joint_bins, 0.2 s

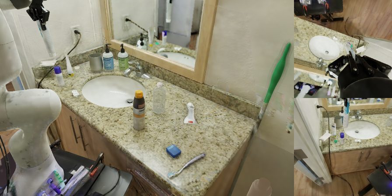R joints 37 7 -2 -90 -2 97 38, 495 339 354, 2 -3 -100, 7 100 -3, 11. Camera -312 -538 650, 77 30 -56, 36 -93 0

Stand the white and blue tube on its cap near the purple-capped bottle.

129 135 131 132 128 131 125 1
